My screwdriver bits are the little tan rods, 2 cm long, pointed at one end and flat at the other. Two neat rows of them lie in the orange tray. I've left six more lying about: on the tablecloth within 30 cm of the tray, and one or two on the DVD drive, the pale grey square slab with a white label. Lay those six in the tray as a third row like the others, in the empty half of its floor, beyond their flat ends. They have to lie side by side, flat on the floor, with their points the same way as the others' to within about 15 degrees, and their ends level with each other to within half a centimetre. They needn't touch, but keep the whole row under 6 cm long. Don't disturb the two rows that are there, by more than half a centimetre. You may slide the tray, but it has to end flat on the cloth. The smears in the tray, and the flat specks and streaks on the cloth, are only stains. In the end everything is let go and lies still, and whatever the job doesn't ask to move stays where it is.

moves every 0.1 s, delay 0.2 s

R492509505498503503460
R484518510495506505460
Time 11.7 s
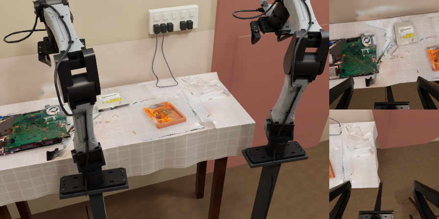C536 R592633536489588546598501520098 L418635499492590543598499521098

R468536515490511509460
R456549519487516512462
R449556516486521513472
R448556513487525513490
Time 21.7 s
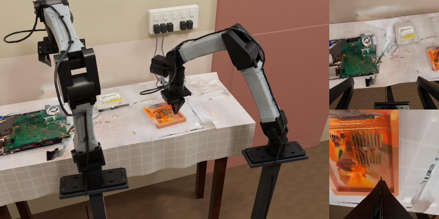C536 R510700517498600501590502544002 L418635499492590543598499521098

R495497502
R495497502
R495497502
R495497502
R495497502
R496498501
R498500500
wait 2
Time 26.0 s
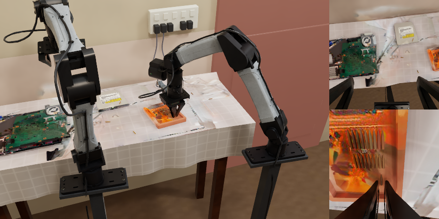C536 R509704517500600499589501545009 L418635499492590543598499521098

hold
hold
R497485501502500504500 L507509506499499498460
R494470503505500508500 L514518513498498495460
R495462511506500509500 L527534521496495491460
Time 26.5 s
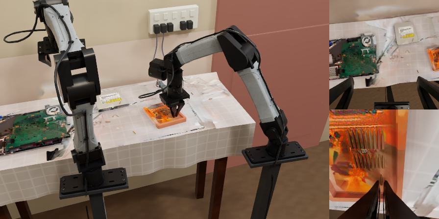C536 R509704517500600499589501545009 L418635500492590543598499522080

R495456519507500511500 L538544528495492489462
R503459539507500509513 L545551528494489488471
R511465556507500507513 L547552526495486489489
R522475568506500504507 L548550519496484490500
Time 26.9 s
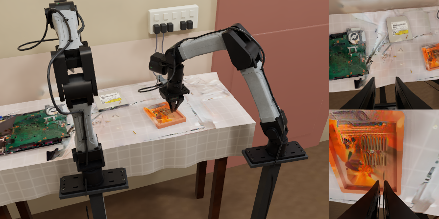C536 R507696520493600503589505546014 L430649505501593536597490522022

R528486569505499501500 L550549514496484491500
R532499562503497498500 L550549507496483492500
R535508557501496496500 L550550502495483493500
R535513549500496495500 L548551495495483494500
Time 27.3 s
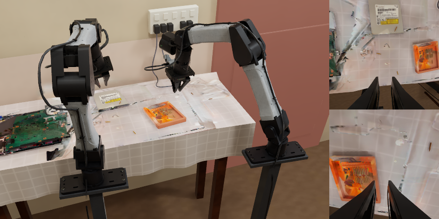C536 R514688543488599510590507543021 L448666508507596528593483532021

R533513544499497495500 L545551491494483496500
R528516532498497495500 L537548487494484498500
R524520524497497495500 L530545487493485499500
R518520513497497495500 L520539487494486501500
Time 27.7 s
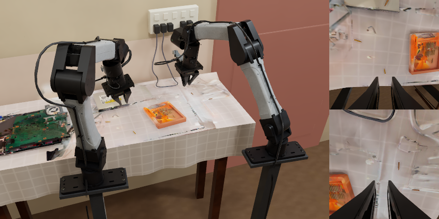C536 R523692557491599509590504543021 L463681504510597521590482541021

R513519508497498496500 L514535488494488502500
R508511505499498497500 L507528490494491503500
R505505505 L502523492494493504500
R503500505 L498514495496495504500
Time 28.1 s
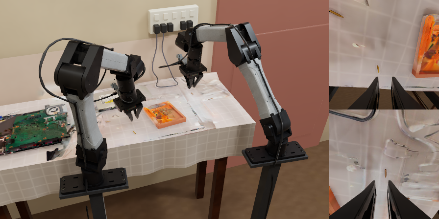C536 R529699560495600504589502545021 L471695498508599513585486551021

R503500505 L497508495497497503500
R504500504 L496504495498498503500
R505501504 L496504495498499503500
R505501504 L496504495498499503500
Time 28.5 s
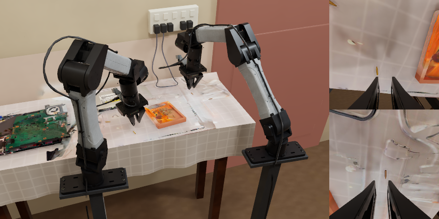C536 R528698561495600504589502546021 L472698498507599512583487554021

R505501504 L495504494498499503500
R504501504 L495504494497499503500
R504501504 L495504494497499503500
R503501503 L496503494497499503500
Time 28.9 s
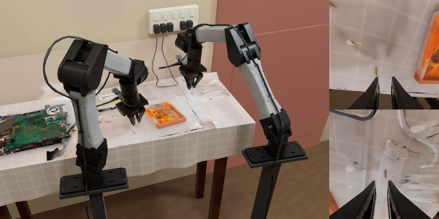C536 R528698561495600504589502546021 L472698498507599512583487554021

R503501503 L496503494498499503500
R503501503 L496503495498499503500
R503501502 L496503495498499503500
R503501502 L496503494497499503500
R503501502 L495503494497499503500
R502501502 L496503494497500503500
R502501502 L496503495498500503500
R502501502 L496503495498500503500
R502501502 L496503495498500503500
R502501502 L496503494497500503500
R502501502 L496503494497500503500
R501501501 L496503495498500503500
L496503495498500503500
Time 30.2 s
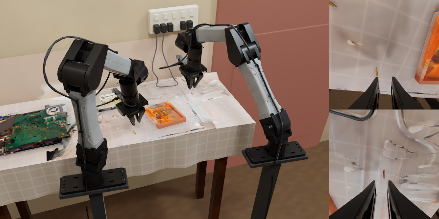C536 R529698561496600505589501546021 L472698498507599512583487554021

L496503495498500503500
L497503495498500502500
L497503495498500502500
R502510498498500499500 L498512490493499502500
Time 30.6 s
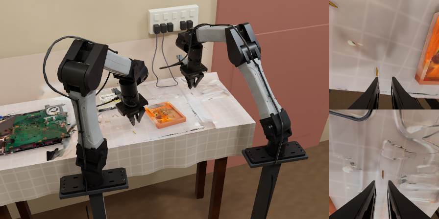C536 R529699562496600505589501546021 L472698498507599513583488554021

R503516496496500497500 L499518486489499502500
R505520495495499496500 L499522484487499502500
R505520495495499496500 L499520484488499502500
R504515496496500497500 L498515485490499502500
R503510496497500498500 L498513487491499502500
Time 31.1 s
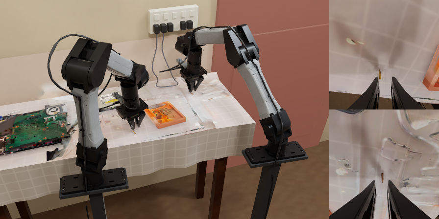C536 R530704561499600501589500546021 L471703496505600504583494555021

R503507497 L498512487492499503500
R503507497498500498500 L497511487492499503500
R503508496497500498500 L497510487492499502500
R504511496497500498500 L497511487492499502500
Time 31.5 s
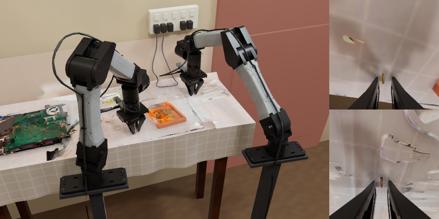C536 R531707560501600499589500546021 L471706495503600500583498556021

R504513495496500497500 L496512487491499503500
R504512495497500498500 L496512487491499503500
R504512495497500498500 L496512487492499503500
R504512495497500498500 L496512487493499502500
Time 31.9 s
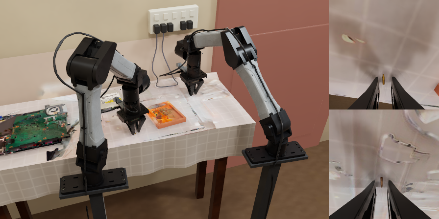C536 R531707560501600499589500546021 L471706495503600499583499556021

R504512495497500498500 L496512487493499502500
R504512496497500498500 L496512487493499502500
R504512495497500498500 L496512487493499502500
R504512495497500498500 L496512487493499502500
R504512495497500498500 L496512487493499502500
R504512495497500498485 L496512487493499502485
R504512495497500498485 L496512487493499502485
R505512496497500497494 L498512487493499501494
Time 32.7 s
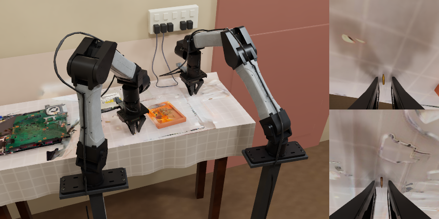C536 R530707560500600499589500546013 L470706494501600498583500556013

R505512495497500497500 L498512488494499501500
R505512496497500497500 L498512488494499501500
R505512495497500497500 L498512488494499501500
R505512496497500497496 L498512488494499501496
R505512495497500497500 L498512488494499501500
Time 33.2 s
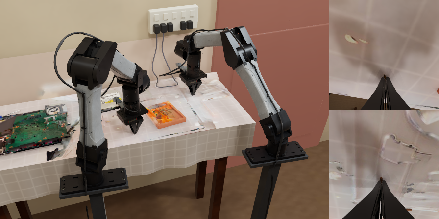C536 R530707560500600499589500547003 L470706495501600498583500556003

R505512496497500497500 L498512488493500501500
R505512496497500497500 L498512488493500501500
R505512496497500497500 L498512488494500501500
R504507497498507498499 L503483499505500496499
R502503499500514499499 L507455509517500491499
R502503499500527499499 L513448515518500490499
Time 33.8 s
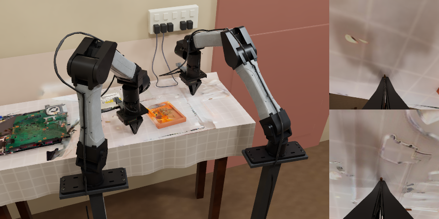C536 R530707560500600499589501546002 L470706494501600498583500556002

R501503498500537499499 L518450520516501492499
R501503499500544499499 L532468527506503497499
R501503499500547499499 L544480533499504500499
R501503499500549499499 L553490536495504502499
